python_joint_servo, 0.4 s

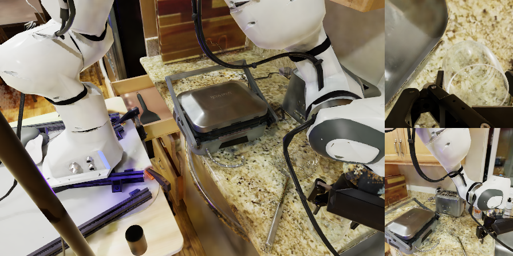R joints -50 36 7 -106 -4 142 -81, 460 -447 110, 0 0 -100, -63 78 0, 74. Camera 38 -569 664, 31 67 -68, 91 -42 0
arm.servo_j([-0.878, 0.635, 0.116, -1.848, -0.070, 2.483, -1.407])
arm.gripper.move(0.074)

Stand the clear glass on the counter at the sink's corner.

arm.servo_j([-0.982, 0.542, 0.104, -2.008, -0.058, 2.548, -1.524])
arm.gripper.move(0.034)
